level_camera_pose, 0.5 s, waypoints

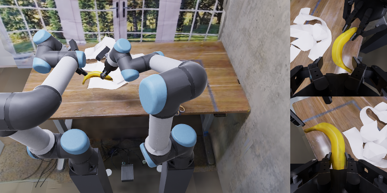R -230 902 938, -44 87 22, 45 0 89, 29. L -341 857 938, 46 87 20, 39 0 -92, 70. Camera 1143, 0 76 65, 100 0 0
R443725485456587522545500589029 L415714484546587520539500408070

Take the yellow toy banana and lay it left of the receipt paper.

R442725485456587523545500589000
